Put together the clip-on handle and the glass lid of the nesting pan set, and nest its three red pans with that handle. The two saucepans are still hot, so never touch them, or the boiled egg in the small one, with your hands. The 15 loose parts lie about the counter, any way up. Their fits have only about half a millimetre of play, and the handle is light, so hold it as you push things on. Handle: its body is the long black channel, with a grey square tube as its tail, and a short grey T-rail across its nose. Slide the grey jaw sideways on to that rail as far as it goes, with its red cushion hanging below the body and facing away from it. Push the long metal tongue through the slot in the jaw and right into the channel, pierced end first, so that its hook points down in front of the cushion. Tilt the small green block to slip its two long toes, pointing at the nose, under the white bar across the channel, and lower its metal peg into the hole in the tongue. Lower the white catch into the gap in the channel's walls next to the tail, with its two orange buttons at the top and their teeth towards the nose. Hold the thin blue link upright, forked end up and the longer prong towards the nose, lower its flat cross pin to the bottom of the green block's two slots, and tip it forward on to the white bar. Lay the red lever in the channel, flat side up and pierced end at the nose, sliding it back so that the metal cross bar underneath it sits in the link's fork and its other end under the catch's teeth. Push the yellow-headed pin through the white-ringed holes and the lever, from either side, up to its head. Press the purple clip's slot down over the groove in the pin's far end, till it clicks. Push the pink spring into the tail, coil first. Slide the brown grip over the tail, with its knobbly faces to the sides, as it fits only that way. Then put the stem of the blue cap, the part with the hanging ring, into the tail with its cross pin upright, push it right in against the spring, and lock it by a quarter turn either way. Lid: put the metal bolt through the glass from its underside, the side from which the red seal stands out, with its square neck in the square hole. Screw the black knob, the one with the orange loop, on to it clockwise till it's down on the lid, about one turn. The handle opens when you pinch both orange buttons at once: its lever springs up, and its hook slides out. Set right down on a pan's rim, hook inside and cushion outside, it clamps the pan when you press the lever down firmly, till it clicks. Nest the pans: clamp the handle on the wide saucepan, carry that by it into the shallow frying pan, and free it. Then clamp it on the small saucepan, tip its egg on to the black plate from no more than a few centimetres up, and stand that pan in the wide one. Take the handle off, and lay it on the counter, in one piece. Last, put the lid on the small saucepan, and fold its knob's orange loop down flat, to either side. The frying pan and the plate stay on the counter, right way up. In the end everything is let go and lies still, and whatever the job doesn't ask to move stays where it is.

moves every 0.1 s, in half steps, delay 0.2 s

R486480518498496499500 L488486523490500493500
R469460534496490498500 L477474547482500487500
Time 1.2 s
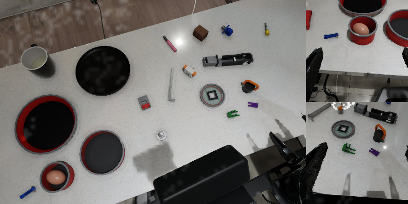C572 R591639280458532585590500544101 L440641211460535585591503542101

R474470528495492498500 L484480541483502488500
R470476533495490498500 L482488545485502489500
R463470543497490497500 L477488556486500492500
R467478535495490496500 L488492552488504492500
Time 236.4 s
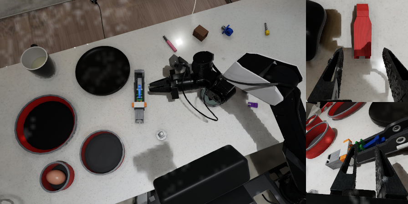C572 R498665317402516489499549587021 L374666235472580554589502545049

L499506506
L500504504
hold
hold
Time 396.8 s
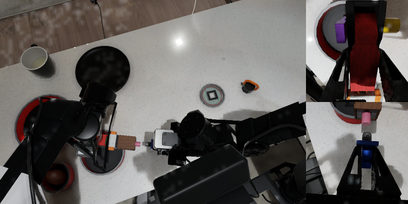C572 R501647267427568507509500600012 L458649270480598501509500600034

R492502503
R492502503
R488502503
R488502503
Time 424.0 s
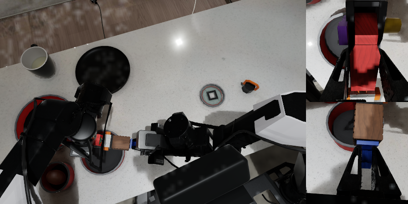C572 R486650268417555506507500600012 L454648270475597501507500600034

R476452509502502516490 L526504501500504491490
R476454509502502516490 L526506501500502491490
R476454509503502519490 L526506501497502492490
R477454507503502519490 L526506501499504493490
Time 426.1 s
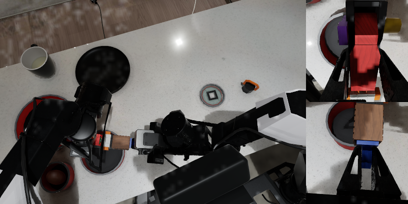C572 R486650268419558505505499600012 L454648270475597501506501600034

R473452507502502521490 L526506501500504491490
R473452506502500521490 L526506501500504491490
R473452506500500520490 L528506502500504491490
R473452506500502520490 L528508502500506491490
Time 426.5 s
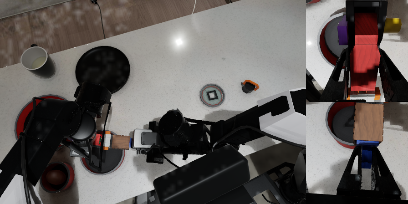C572 R486650268419559505506499600012 L454648270475597502506500600034

R473452506501502518490 L528508502499506493490
R473452506501500518490 L528508502497504492490
R474454508485500519490 L528508502497504492490
R475454511468498523490 L527508499497506492490
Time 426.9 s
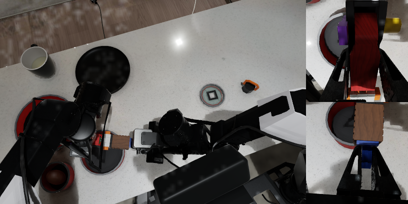C572 R486650268419559505506499600012 L454648270475597502506500600034

R476454515462498522490 L527508503500506491490
R475456517462498520490 L529508504501504492490
R475456517463498519490 L526506505501502492490
R474456519462500520490 L526506505501504492490
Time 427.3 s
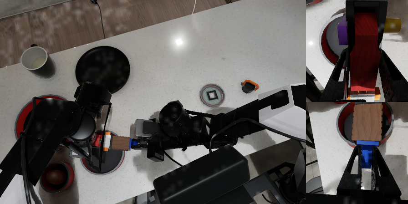C572 R486650267418556488504526597012 L454648270475597501507501600034

R474456519464500521490 L526506505501504492490
R473458521467500520490 L526506505501502492490
R473458521467500520490 L526508505501502492490
R473458521464500521490 L526508505501502492490
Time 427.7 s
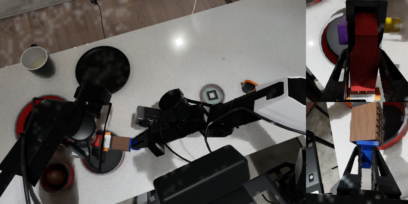C572 R486650267418549471502553585012 L454648270475597501508501600034

R473458521464500521490 L526508505501502492490
R472460523469500521490 L527506508501502492490
R474462523469502521490 L527506508501502492490
R477464522467502520490 L528508506500502491490
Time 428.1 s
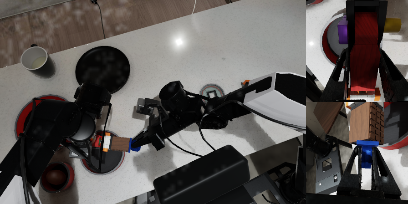C572 R486649267418536456499576565012 L454648269475597501508501600034

R477464522469502519490 L530510507500502491490
R479466523470502517490 L530512507500502491490
R479470523470502517490 L531514505500502489490
R479472523472504518490 L531514505500502489490
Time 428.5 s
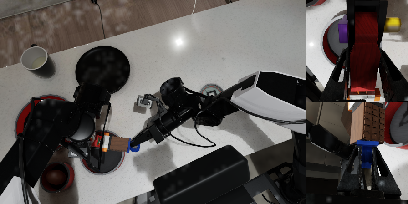C572 R485648267418517445496593535012 L453647269474597501508501600034

R479474521472504518490 L532512506500502489490
R482474520470504517490 L535512505499504488490
R482476520473504516490 L535514505499504488490
R483478519473504516490 L535514505499504488490
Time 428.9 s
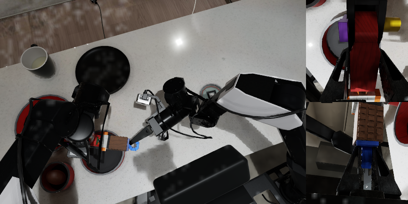C572 R485647267419501441494599510012 L452647270474596501507500600034

R483480519487508514490 L536514503499504488490
R484482517503510512490 L538514504499504488490
R484480517507510510490 L538514504499504488490
R484480517506510507490 L540514505499504488490
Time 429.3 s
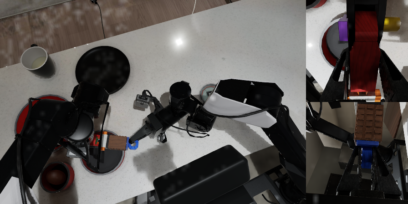C572 R485647267421490440490599495012 L452647270473596502507500600034

R484480517506510507490 L540514505499504488490
R484478517506510507490 L539514502499504488490
R484478517507510510490 L539514502499504488490
R484478517507510510490 L538512504499504488490
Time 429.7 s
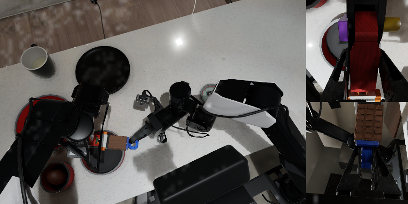C572 R485647267421490440491599495012 L452647270473596501507500600034

R484476517507512510490 L540512505499504488490
R484476517507512510490 L540512505499504488490
R484478517506512507490 L539514502499506488490
R484478517506510507490 L539514502499506488490
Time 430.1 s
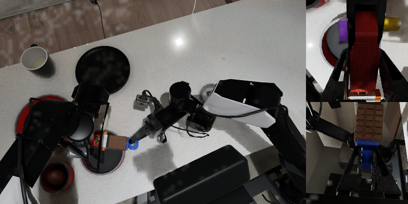C572 R485647267421489440490599495012 L452647270473596501506500600034

R484478517506510507490 L540514505499504488490
R484476517507512508490 L540512505499504488490
R484476517507512510490 L539512502499504488490
R484476517507512510490 L539512502499506488490
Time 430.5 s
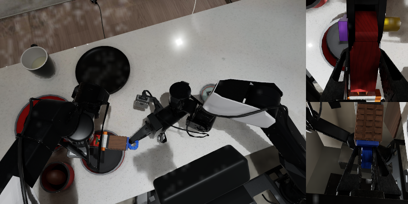C572 R485647267421490440491599495012 L452647270473596501506501600034

R484476517505510509490 L538512504499506488490
R484476517506510507490 L540512505499504487490
R484476517507512508490 L540512505499504487490
R491478516507510510490 L538512504499504488490
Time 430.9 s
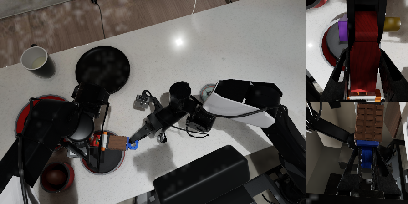C572 R485647267421489440490599495012 L452647270473596501506500600034

R495478515507510510490 L538512504499504488490
R500482515506510507490 L538512504499504488490
R502484514504508506490 L536512503499504488490
R505486513504506506490 L534512502498504490490
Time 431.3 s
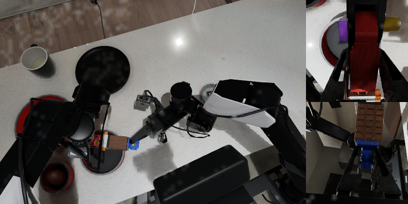C572 R486647267421489440490599496012 L453648270474597501507500600034

R505488513504506506490 L530510502498504490490
R506492511503506503490 L526510501497504492490
R507494510503504503490 L522508501499504493490
R509496509 L520508500498504495490
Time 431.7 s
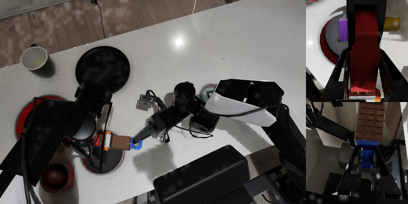C572 R488647267421489440489599496012 L455648270476597501507500600034

R509498509502504501490 L517506501
R510502507500502500514 L513506499
R510502507500500500514 L509504500
R506502505500500500511 L504502500
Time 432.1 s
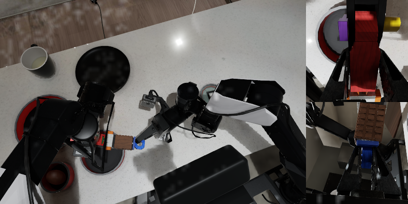C572 R489647268421488440488599497014 L457649270479598501508501600034

R501506507
R509504515
R519504522
R525506527
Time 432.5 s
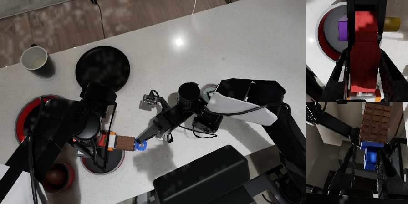C572 R491647268422487439487599497024 L458650270480598500509501600034

R525506527 L494500499
R521506521 L489500500
R519506515 L489500500
R518506513 L491498500
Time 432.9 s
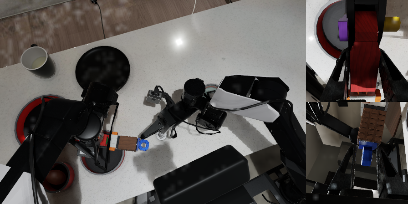C572 R494647272421488440487599498024 L459649270481598501509501600034

R517506512 L496498500
R516506514 L496500500
R517506512
R513504510
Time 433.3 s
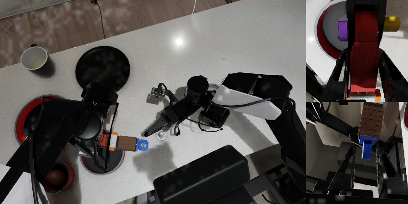C572 R496647273421489440488599497024 L459649270480598501509501600034

R508504506
R505504502
R505504502
R505504502
